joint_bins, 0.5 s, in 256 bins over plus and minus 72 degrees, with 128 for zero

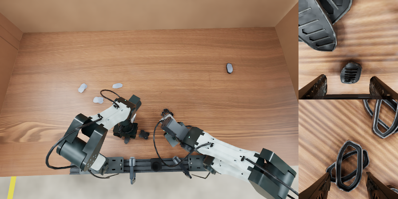R joints 55 70 27 -29 6 15, 147 -78 26, 27 21 -94, 60 -80 0, 45. L joints -32 98 45 -58 9 -19, 129 141 21, -37 7 -93, -19 -98 0, 45. Camera 19 0 903, 32 3 -95, -2 -100 -4

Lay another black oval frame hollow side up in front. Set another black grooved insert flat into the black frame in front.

128 128 128 128 128 128 119 128 128 128 128 128 128 124
